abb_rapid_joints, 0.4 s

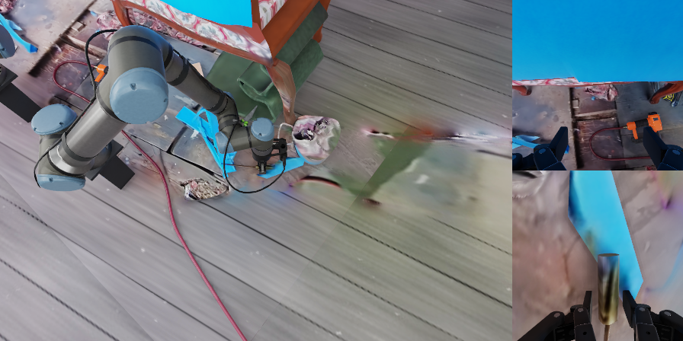R joints -132 -141 -102 -28 91 11, 361 -807 55, 0 0 -100, -80 -59 0, 40. L joints -46 -53 -111 -87 72 42, 367 357 648, 47 -1 -89, -2 -100 0, 88. Camera -56 -1095 1188, 31 24 -92, 56 -83 -3
T_ROB_R: MoveAbsJ [-132.2,-141.0,-101.9,-28.5,91.1,11.2], vmax, fine, tool0;
T_ROB_R: g_MoveTo 40.2;
T_ROB_L: MoveAbsJ [-46.0,-52.8,-110.8,-86.5,72.2,41.6], vmax, fine, tool0;
T_ROB_L: g_MoveTo 87.6;

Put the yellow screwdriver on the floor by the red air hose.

T_ROB_R: MoveAbsJ [-132.2,-141.4,-101.8,-28.2,91.1,11.1], vmax, fine, tool0;
T_ROB_R: g_MoveTo 0.1;
